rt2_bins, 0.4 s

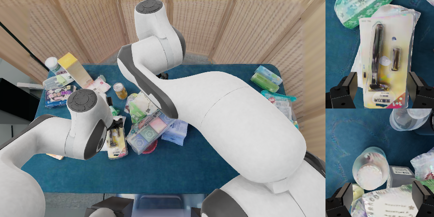R 623 91 233, 0 -1 -100, -72 -70 1, 66. L 391 267 154, 1 11 -99, 33 -94 -10, 56. Camera 244 12 848, 36 5 -93, 12 -99 -1

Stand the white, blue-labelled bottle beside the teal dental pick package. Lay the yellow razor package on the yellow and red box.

0 133 136 127 128 127 133 57 128 128 128 128 128 128 87
